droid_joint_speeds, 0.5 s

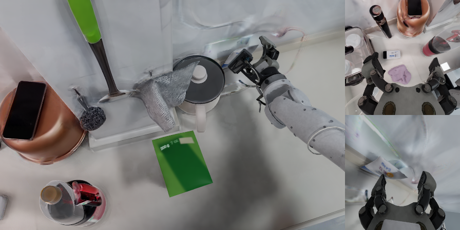R joints -24 -42 6 -59 -57 22 1, 684 -412 138, 98 -5 -20, 13 -62 77, 89. L joints 101 -53 -144 -121 12 -31 -81, 355 446 303, 74 -30 -60, -38 -93 -1, 121. Camera 234 -10 866, 38 -11 -92, -28 -96 0

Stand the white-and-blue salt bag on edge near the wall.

[0.02, -0.09, 0.03, 0.14, 0.04, -0.03, -0.03, 0.26, 0.00, 0.00, 0.00, 0.00, 0.00, 0.00, 0.00, 0.00]
